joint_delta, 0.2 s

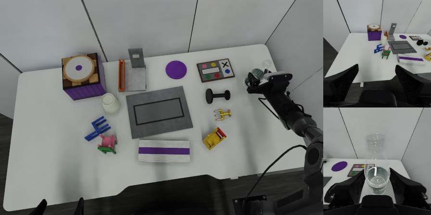R joints -24 109 -53 -46 -40 28, 481 -410 147, 94 8 -33, 9 -100 0, 60. L joints -4 0 -26 -2 63 0, 106 289 219, 84 -9 -54, -8 -100 4, 100. Camera 109 12 860, 36 -4 -93, -12 -99 0

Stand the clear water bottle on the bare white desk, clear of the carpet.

R468547484514481475495
